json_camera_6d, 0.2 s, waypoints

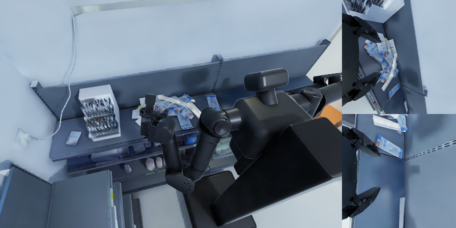R 510 -96 1241, -20 -4 98, 96 -19 19, 103. L -85 -26 1011, 10 -30 95, 99 12 -6, 103. Camera 1027, 0 -60 -80
{"right": {"position": [0.510, -0.096, 1.241], "rotation": [-0.182, -0.981, -0.073, 0.962, -0.193, 0.191], "gripper": 0.103}, "left": {"position": [-0.085, -0.026, 1.011], "rotation": [0.093, -0.948, -0.304, 0.991, 0.118, -0.064], "gripper": 0.103}}

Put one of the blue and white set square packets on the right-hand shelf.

{"right": {"position": [0.501, -0.093, 1.246], "rotation": [-0.174, -0.983, -0.055, 0.962, -0.182, 0.203], "gripper": 0.103}, "left": {"position": [-0.085, -0.026, 1.011], "rotation": [0.093, -0.948, -0.304, 0.991, 0.118, -0.064], "gripper": 0.103}}
